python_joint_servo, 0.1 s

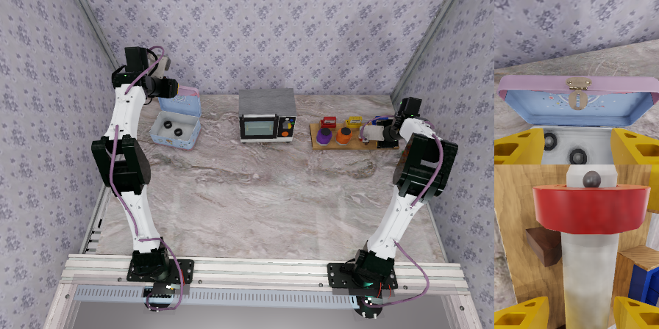R joints -19 124 91 -29 -11 -108, 499 -452 45, 50 1 -86, 86 1 51, 42. L joints 7 120 120 -44 13 12, 568 331 229, 71 -14 -69, -20 -98 0, 42. Camera -167 13 906, 53 4 -85, 3 -100 -2
right.servo_j([-0.339, 2.156, 1.592, -0.505, -0.191, -1.883])
right.gripper.move(0.042)
left.servo_j([0.117, 2.101, 2.087, -0.767, 0.234, 0.214])
left.gripper.move(0.042)

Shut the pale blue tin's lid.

right.servo_j([-0.353, 1.969, 1.496, -0.525, -0.192, -1.882])
left.gripper.move(0.041)
